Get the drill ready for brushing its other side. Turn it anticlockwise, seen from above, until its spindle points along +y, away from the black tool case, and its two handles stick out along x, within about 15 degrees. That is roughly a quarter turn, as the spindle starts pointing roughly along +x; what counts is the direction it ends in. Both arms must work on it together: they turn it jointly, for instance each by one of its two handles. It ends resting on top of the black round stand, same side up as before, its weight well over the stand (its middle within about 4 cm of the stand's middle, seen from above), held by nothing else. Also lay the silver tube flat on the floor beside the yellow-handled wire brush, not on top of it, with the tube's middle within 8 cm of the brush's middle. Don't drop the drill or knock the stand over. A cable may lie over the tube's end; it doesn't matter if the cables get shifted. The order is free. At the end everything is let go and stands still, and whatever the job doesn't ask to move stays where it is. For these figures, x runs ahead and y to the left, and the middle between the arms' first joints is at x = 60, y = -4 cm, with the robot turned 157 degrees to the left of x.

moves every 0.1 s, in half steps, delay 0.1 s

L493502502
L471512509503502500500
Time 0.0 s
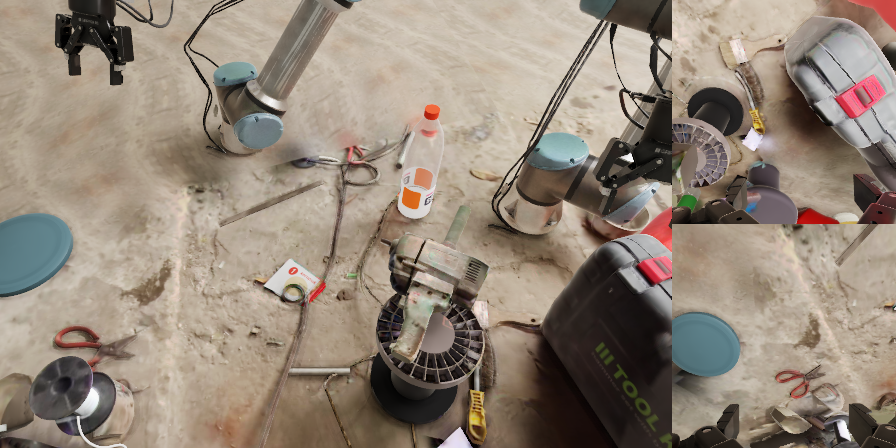C550 R387630444484588455593499464088 L604629357484588456594500466088

L437524519506504500500
L400538537508506500500
L366550554510508498500
L341560573510510498500
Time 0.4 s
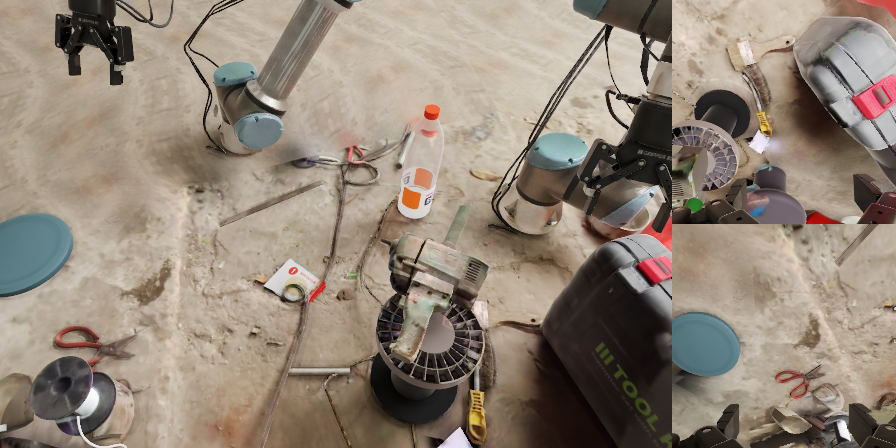C550 R387630444484588455593499464088 L596632360483589458594501465088

L327564592508512497500
L322568609505512497500
L328566620504512496500
L341562626501512496500
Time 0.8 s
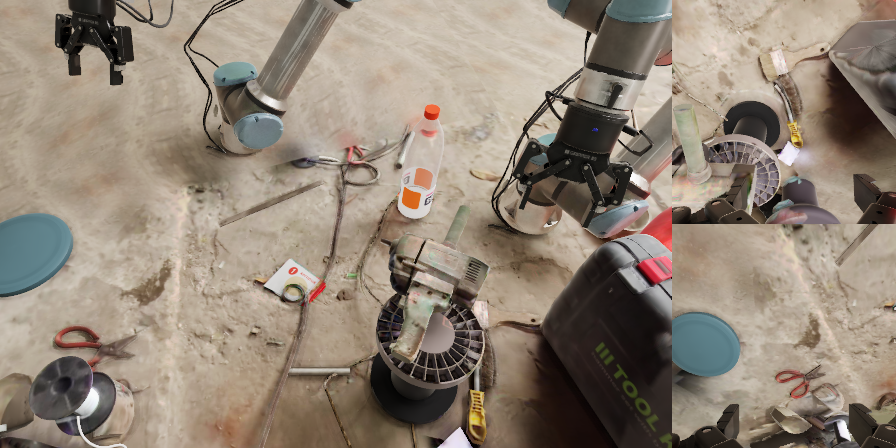C550 R387630444484588455593499464088 L574640371482591462592501460088

L362554621500512497500
L388544607499510499500
L421532582497508500500
L451522555497506500500
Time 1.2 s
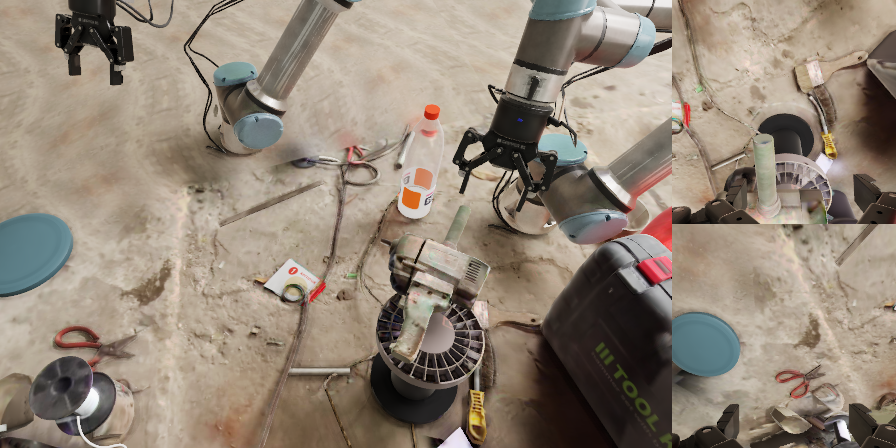C550 R387630444484588455593499464088 L558646384481591463590500456088

L472512531
L485506516
L493504507
L497502503
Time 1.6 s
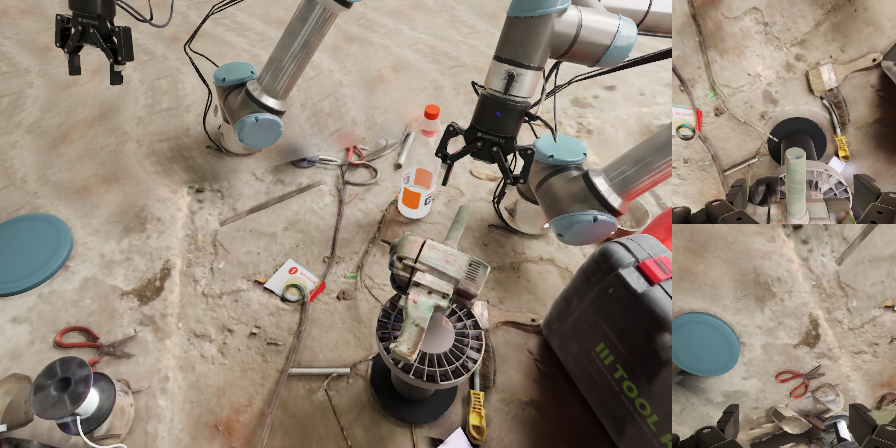C550 R387630444484588455593499464088 L555648388481591462589500454088

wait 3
R500498494499496501500
R499494477497488503500
R497486449496474507500
R497480414494456513500
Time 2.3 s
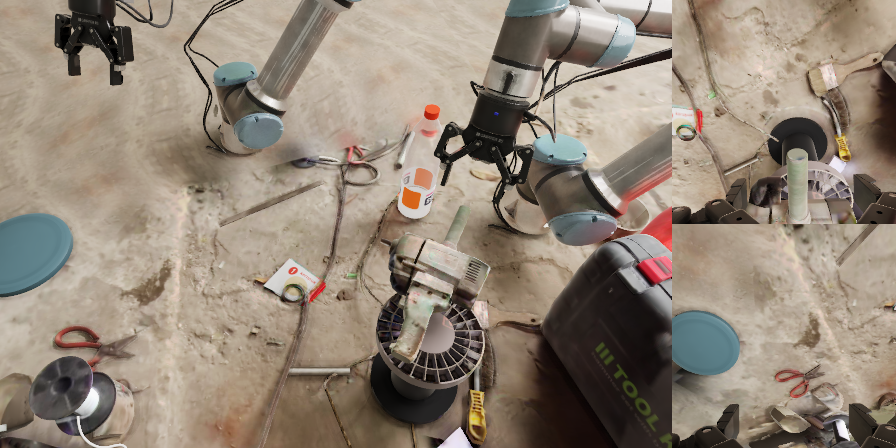C550 R386630442485587453595500469088 L555648388481591462589500454088

R499472375488438519500
R508468338484420526500
R523466300479404532500
R545468267475390537500
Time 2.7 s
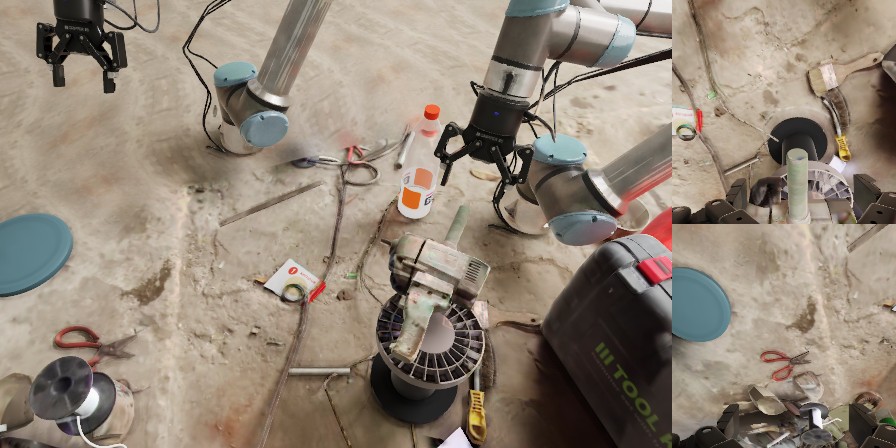C550 R387626424492583445600509499088 L555648388481591462589500454088

R573474238470378543500
R568482292475402534500
R597490278471396536500
R630500265465390539500
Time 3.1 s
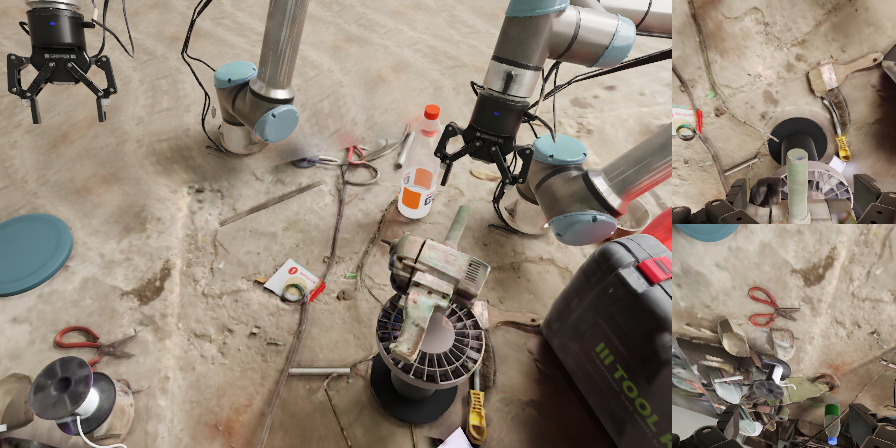C550 R394624399505577436590524536088 L555648388481591462589500454088

R613504311471412530500
R651514292464400535500
R693526281457392536500
R663524327463412529500
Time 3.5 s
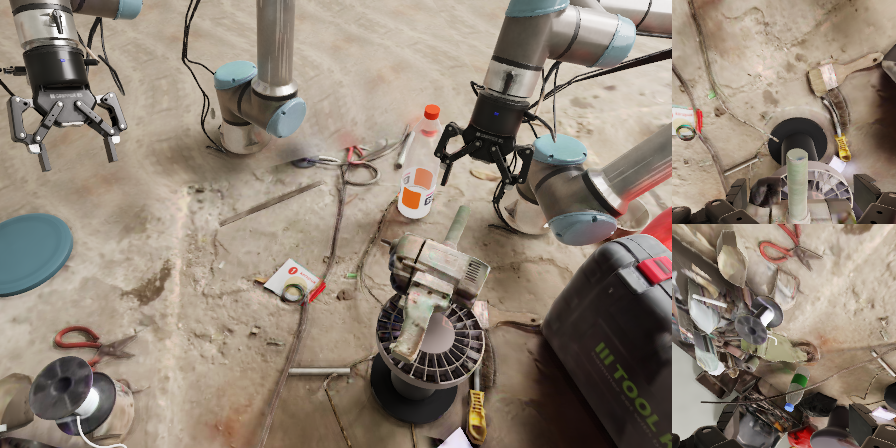C550 R409624374523570432564542565088 L555648388481591462589500454088

R707538317458402532500
R659530371467428522500
R705544361459418525500
R750558361451408528500
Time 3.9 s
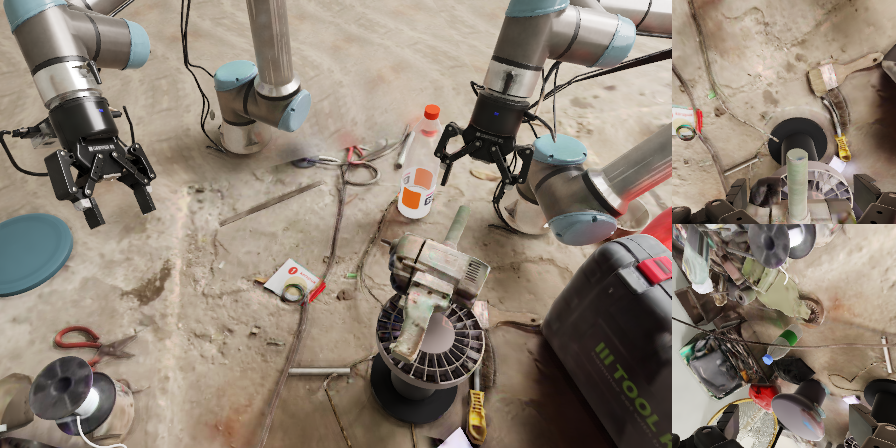C550 R431628354540563433531559574088 L555648388481591462589500454088

R711550391459424522500
R749564396452416524500
R686550430464438516500
R722562435457430518500
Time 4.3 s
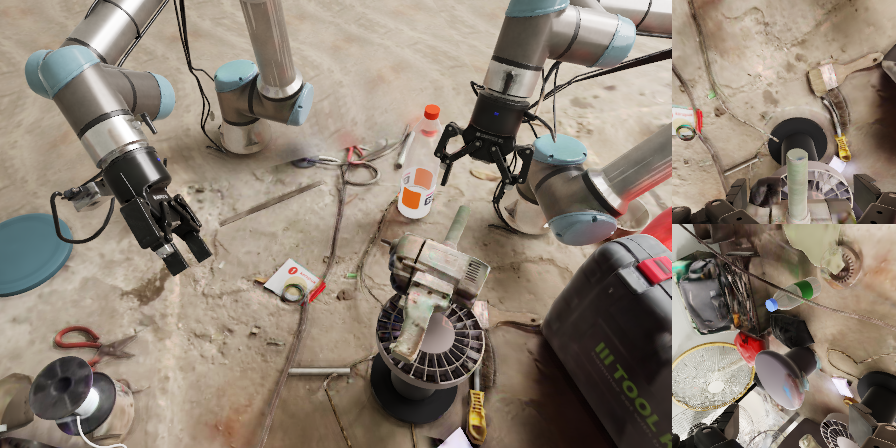C550 R459635340556555439500574567088 L555648388481591462589500454088

R746574447453426517500
R702560460460440512500
R718568472458438511500
R717570485457440509500
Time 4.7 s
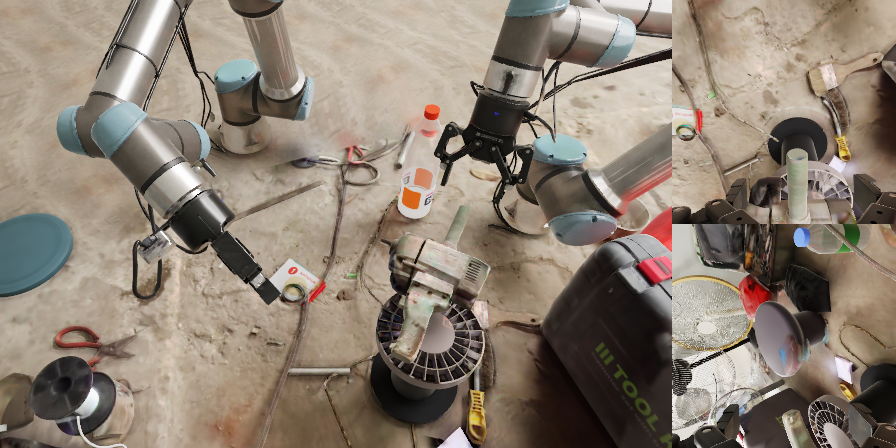C550 R485643334569549447479584550088 L555648388481591462589500454088

R714572495458442508500
R691566502462448506500
R648552506472460504500
R598534507482474502500
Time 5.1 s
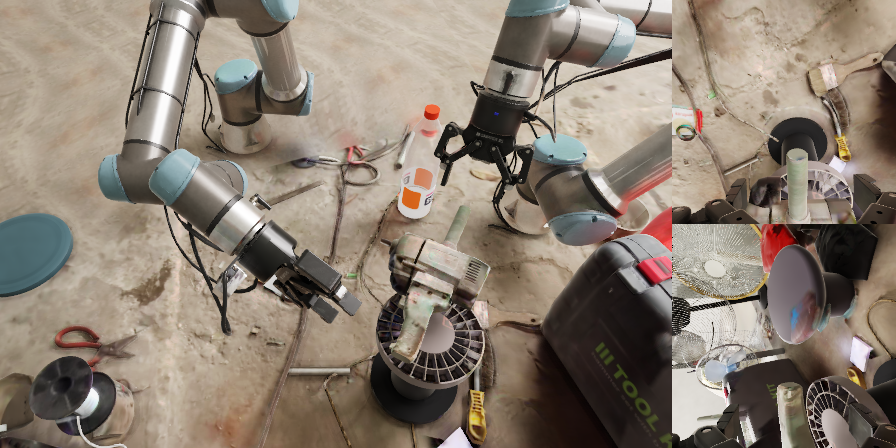C550 R509651333579544456466590529088 L555648388481591462589500454088

R557520505489484501500
R530510503494492500500
R514506502
R507502501
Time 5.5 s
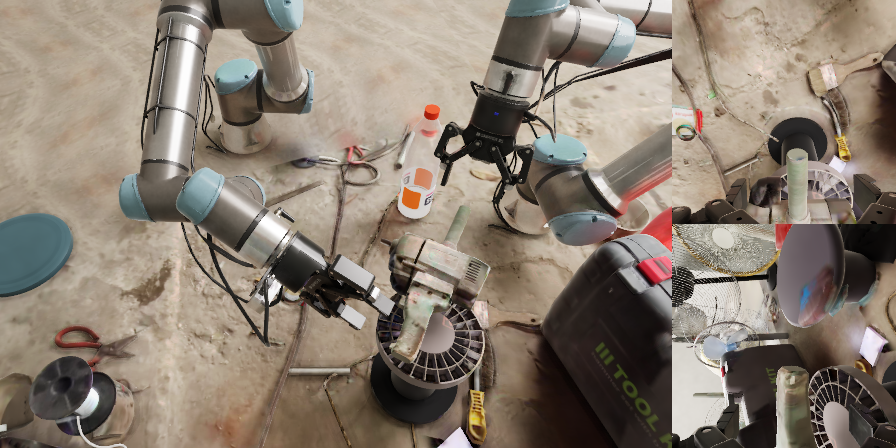C550 R516653334581542459464591523088 L555648388481591462589500454088

R503502500
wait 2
R508508497494508492500 L498508496500500500494
R514514496488518484500 L495518493500500500494
R521520495483526477490 L494526489500498500486
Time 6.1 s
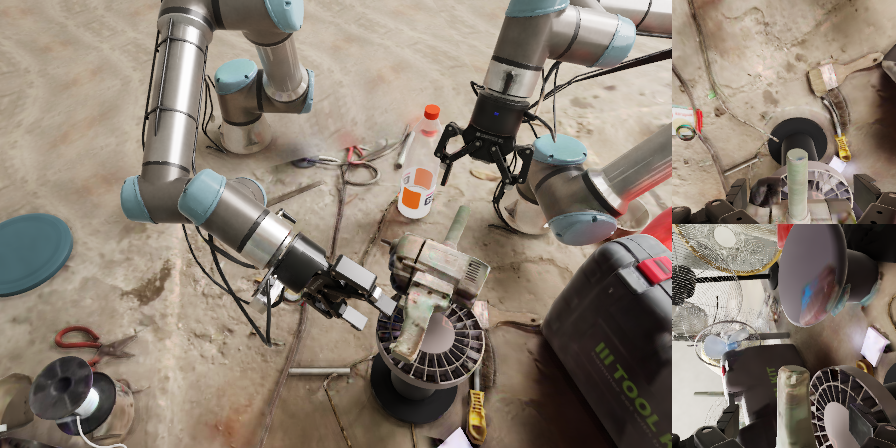C550 R516653333581540458466591522088 L555648388481591462589500454088

R525524493480530474490 L494532486500498500486
R522520496483526477490 L495528488500498500490
R524518494483524477490 L495528488500500500485
R524514494485524478490 L495526490500500500489
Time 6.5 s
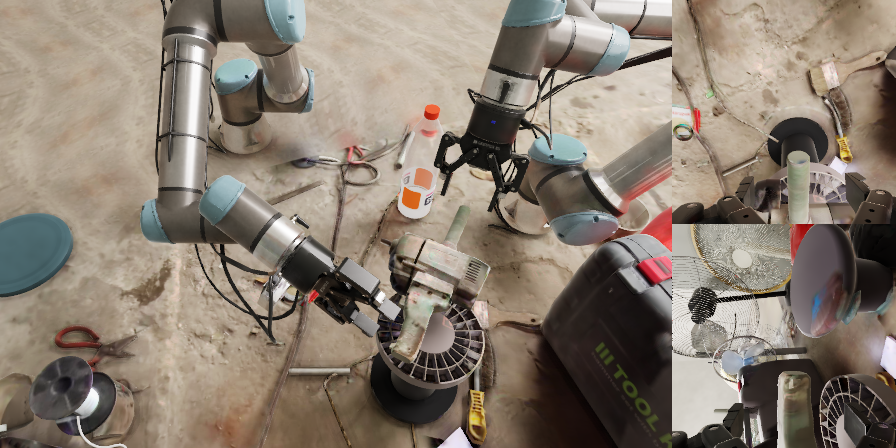C550 R519656332579529446478596518078 L554652387481591462589500455074

R524514492483522480494 L495524490500500500492
R519510493488518484494 L497520492500500500492
R518508492489516485488 L498518493500500500488
R515506492491516486491 L497516495500500500492
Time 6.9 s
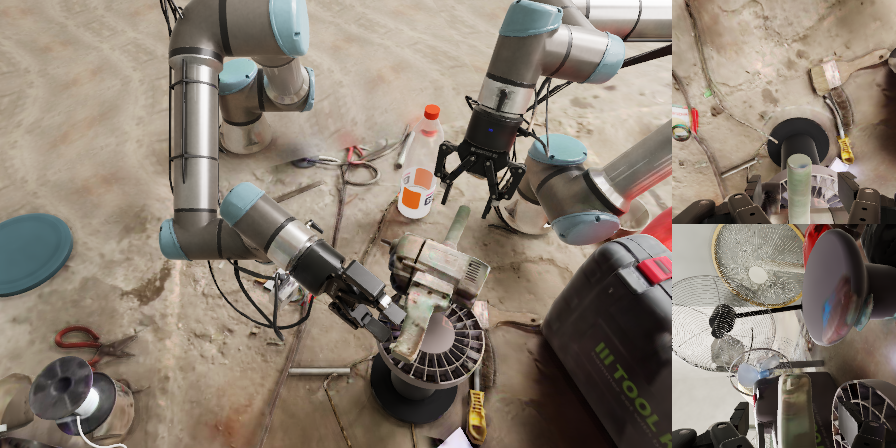C550 R522657331576519437487598513072 L553654386481591462589500455066

R516506491491514486494 L497514495500500500492
R515504489491514486494 L497512495500500500492
R515504489491512489500 L497512495
R514502491491512489500 L498512496
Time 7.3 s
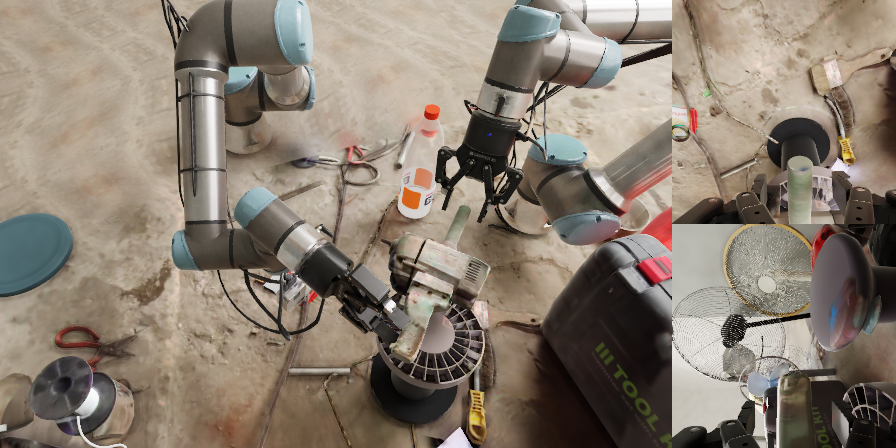C550 R523658330573512432493599510065 L553656385481591462589500455058

R511502491494510492495 L498510496501500499493
R511502491494508492494 L500510497501500499493
R508502491495508493494 L500508497500500500493
R508500491497506495490 L500506497
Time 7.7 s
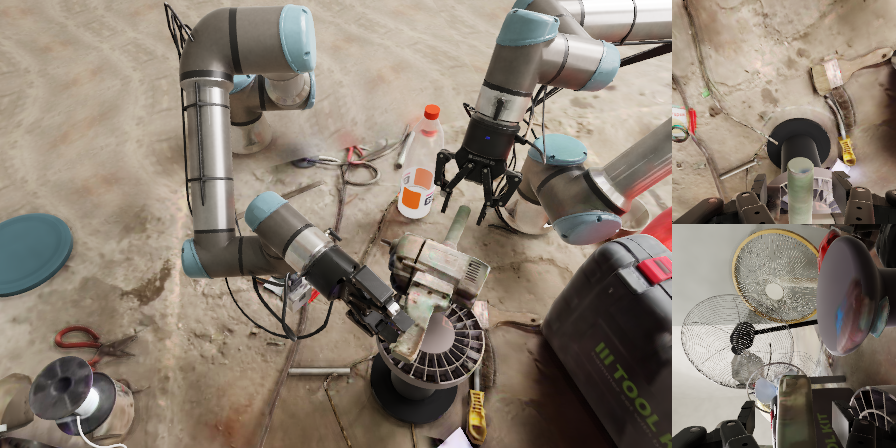C550 R525658329570508429496600507063 L553657385481591463589500455054

R507500493497506495500 L500506497
R507500493498504496500 L500506497
R507500493497504497500 L500504497
R507500493 L500504497
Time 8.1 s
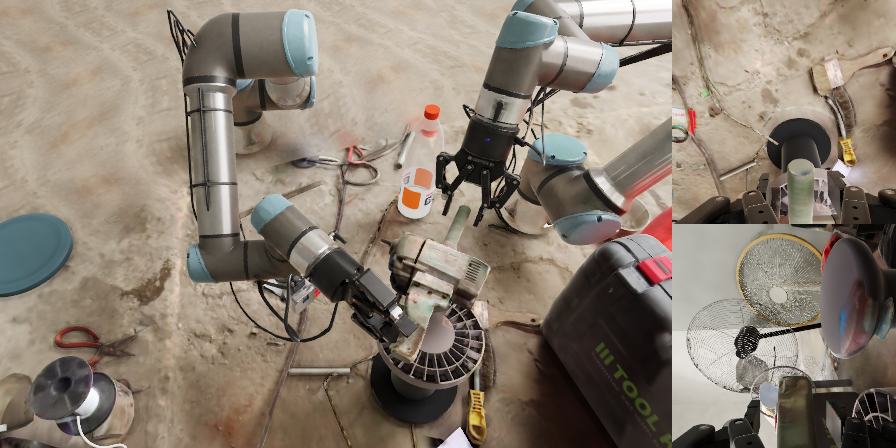C550 R526658328569506428499600506056 L553657385481591462589500455051

R505500494497504497500 L500504497
R505500494497504497500 L500504497
R505500494498504496500 L500506497
R505500494498504496500 L500506497
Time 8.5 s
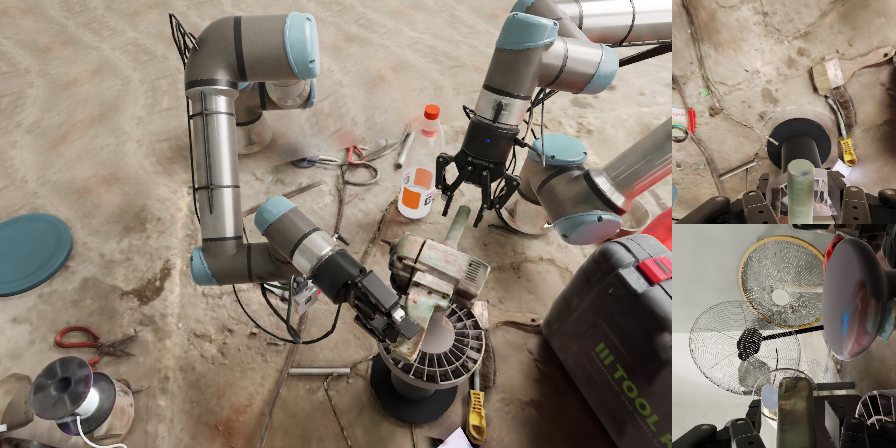C550 R526658327568504427500600505056 L553658384480591462589500455051

R505500494498504496500 L500506497
R507500493498504496500 L500506497
R505500494 L499504499
R504500496497502497460 L499504499501500499460
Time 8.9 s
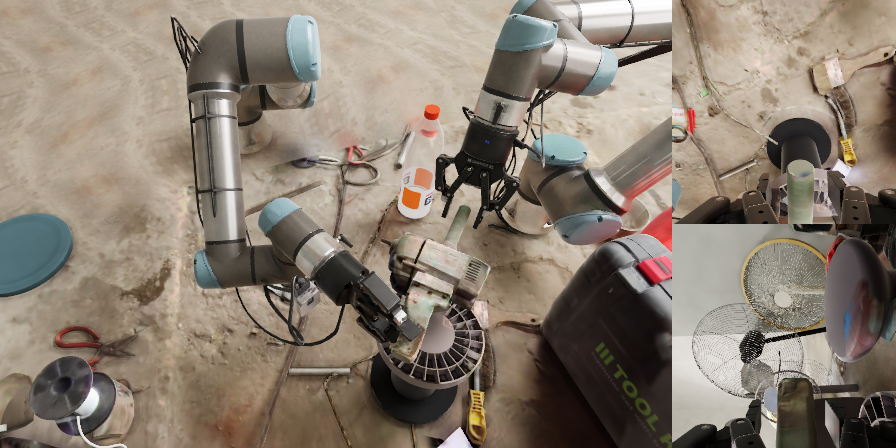C550 R527658327567502426501600504056 L553658384480591462589500455051

R503500497499502499460 L500502500501500499460
R501500499499502499460 L500502500500500500460
hold
R500500500500500500460 L500500500500500500460
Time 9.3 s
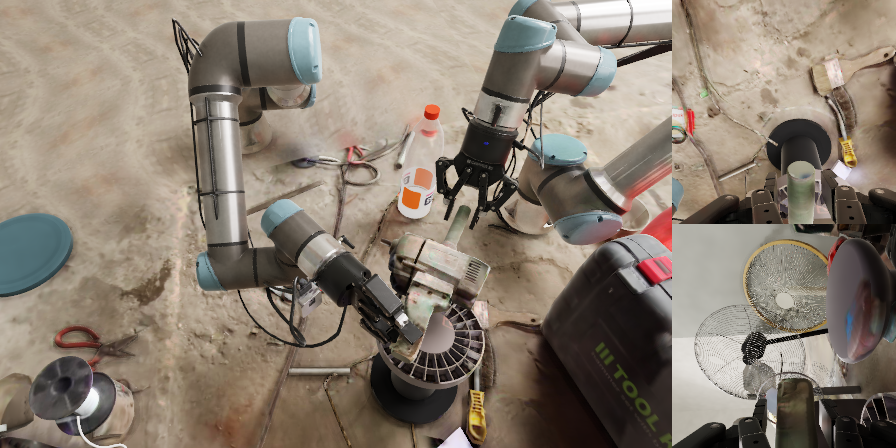C550 R527658326566502425502600504033 L553658384481591463589500455025

R500500500500500500468 L500500500500500500475
R500500500500500500469 L500500500500500500477
R500500500500500500469 L500500500500500500477
L500500500500500500477
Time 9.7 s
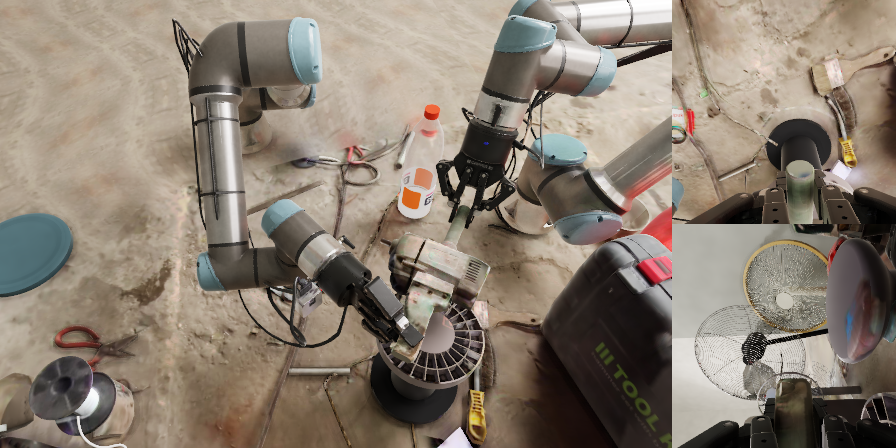C550 R527659326566502425502600504032 L553658384481591463589500455023

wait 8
R500486500 L500486500
R500474500 L500474500
R508464491500494500490 L494464495500492500490
R513454482500488500490 L488458492500486500490
R518456473497482500490 L481464488499480501490
R522466469497476500490 L476474484499476501490
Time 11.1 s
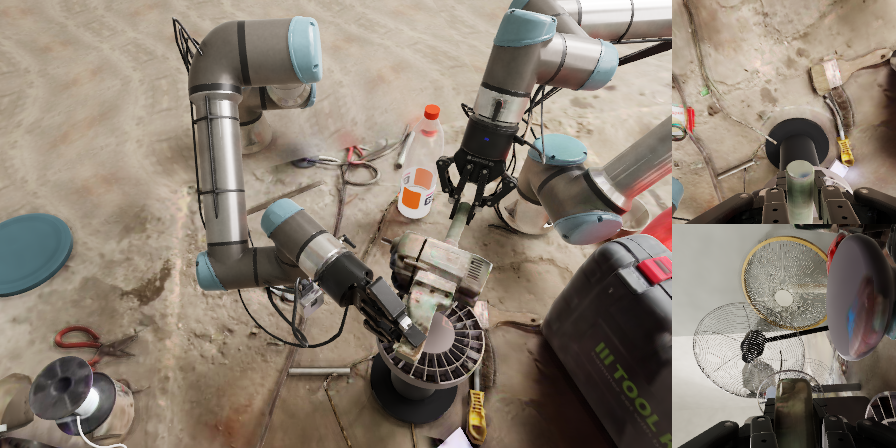C550 R529656325569502427502600505032 L552655384483591462591500458023

R528478466499474499490 L472484483499474501490
R529486464499472499490 L471490482499472501490
R523490472499478499490 L478492486499478501490
R524490473499478499490 L476494484499478501490
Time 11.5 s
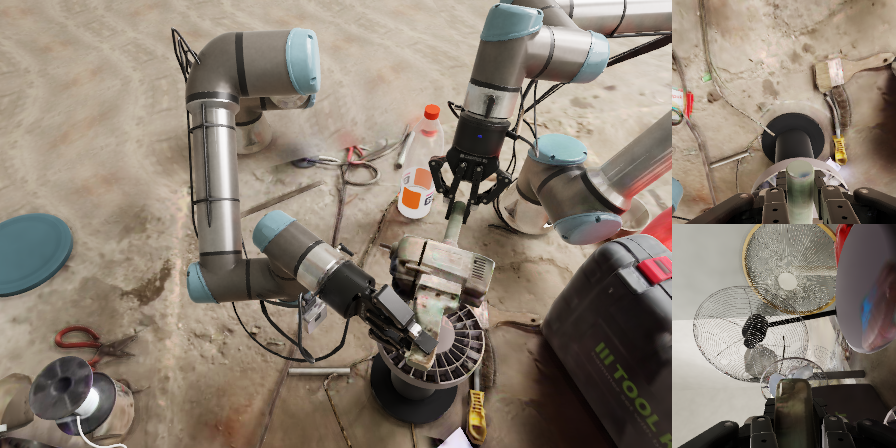C550 R532654321576502435501600505032 L549654382487591460595500468023

R525492475499476499490 L475496483500476500490
R528492472500474500490 L472496480500474500490
R529492470500474500490 L472496480500472500490
R529492470499474501490 L472496477500472500490
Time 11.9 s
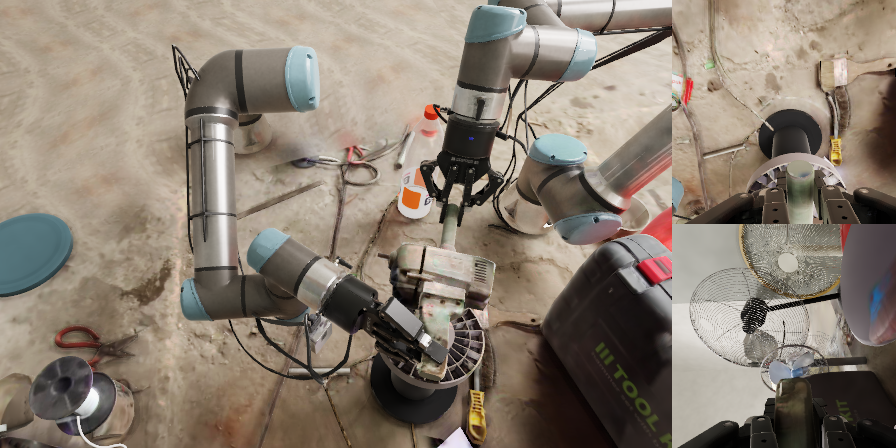C550 R536654318582502443501600505032 L546653380491591459597500478023

R528492472497474500490 L472496477499474501490
R525492475497476500490 L473496479499474501490
R523494477499476499490 L476496479499476501490
R521494479499478499490 L478496480499478501490
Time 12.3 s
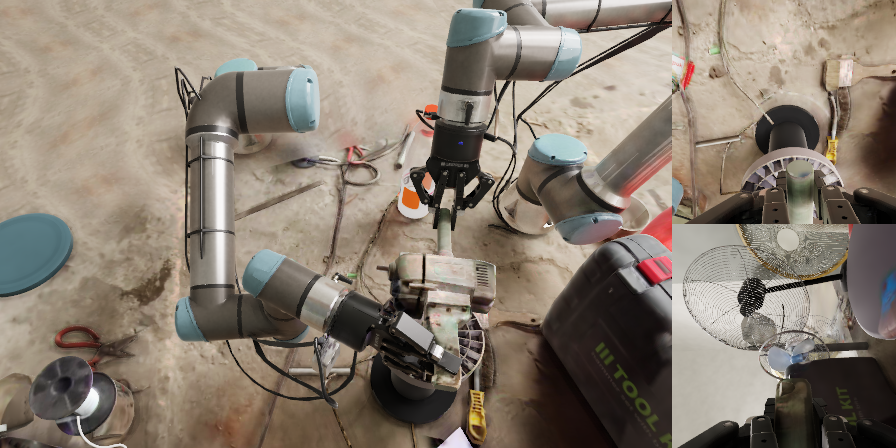C550 R540654315588502452500600505032 L543654378496591458599499488023

R517494483500484500490 L482494484499482501490
R513498485500486500490 L484498485499484501490
R512500487500488500490 L485500487500486500490
R511502488499488501490 L487504488500488500490
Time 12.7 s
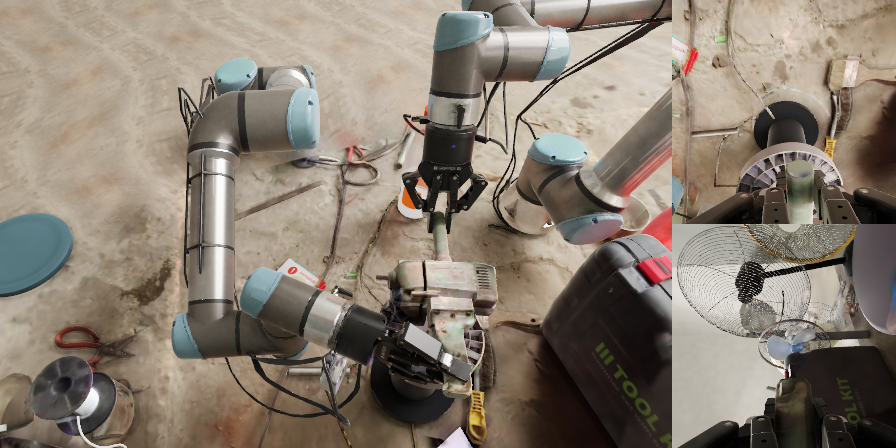C550 R542654313591502459500600505032 L541654376499591458600500496023

R511502488499488501490 L487504488500488500490
R509502490497490500490 L488504489500490500490
R508502491499490499490 L488504489499490501490
R508502491499492499490 L490504491499490501490
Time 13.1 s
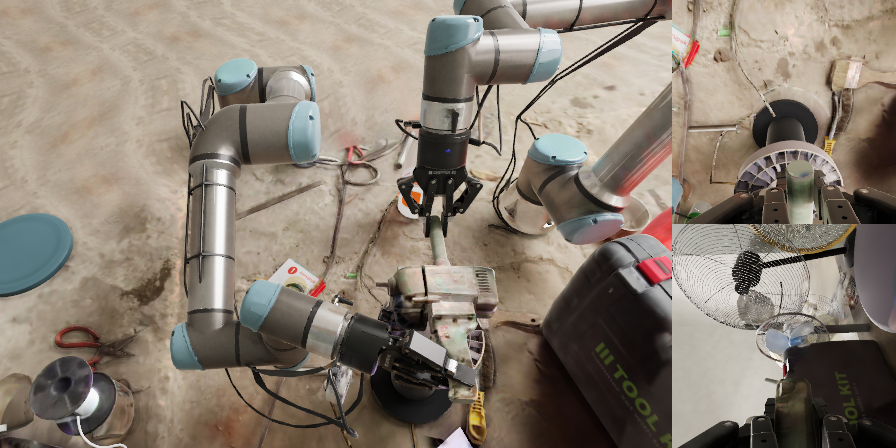C550 R544655312593502464500600504032 L540655374501591458600499501023

R505502491500494500490 L491502492499492501490
R503502494 L493502493
R501502496 L496504496
R500502497 L497504497
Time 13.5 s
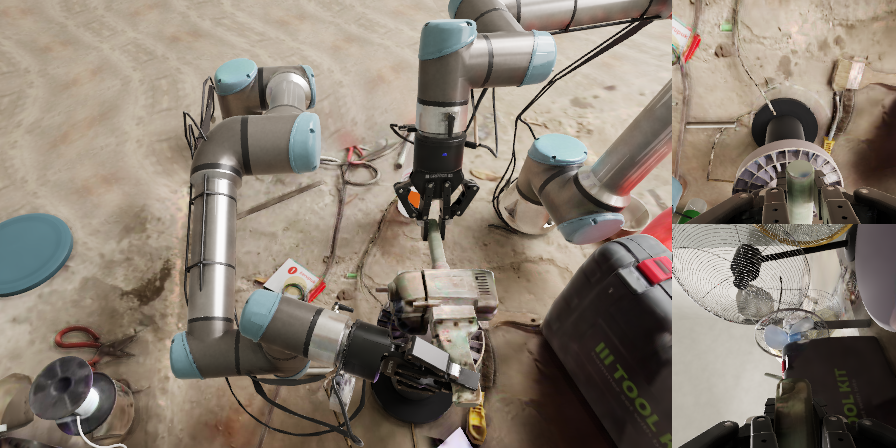C550 R545656311594502466500600505032 L539655374502591458600499504023

R499502499 L496504499
R499504499 L499506499
R499504499 L499506499
R499504499 L499506499
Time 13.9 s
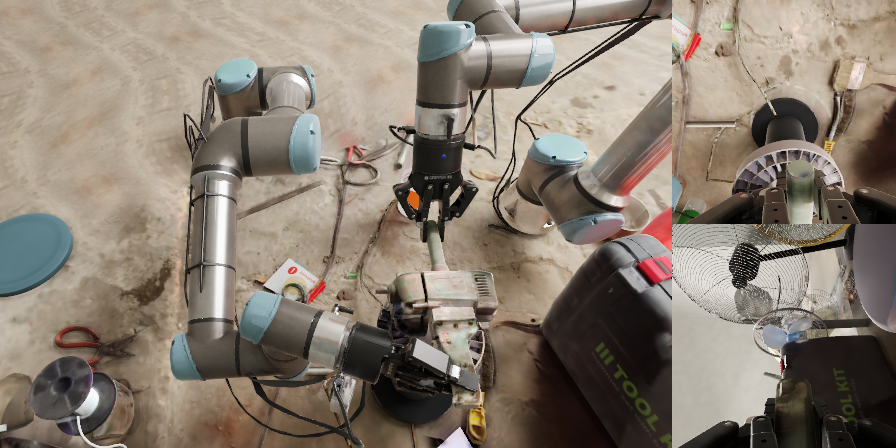C550 R545657311594502466500600505032 L539656374502591458600499504023

R499504499 L499508499
R499504499 L497508500
R499504499 L497508500
R499504499 L497506500
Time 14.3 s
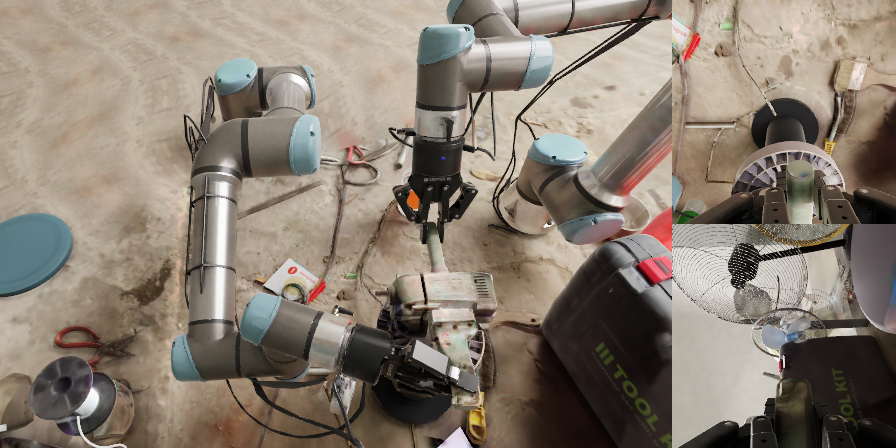C550 R545658311594502467500600505032 L539657373502591458600499504023

R499504499 L499506499
L499506499
L499504499
hold
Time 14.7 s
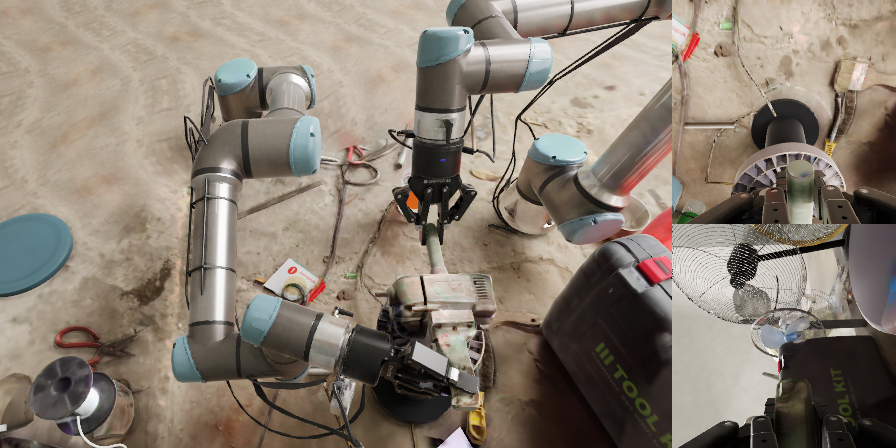C550 R545658311594502466500600505032 L539658373502591458600500504023

hold
hold
hold
R499500499500500500540
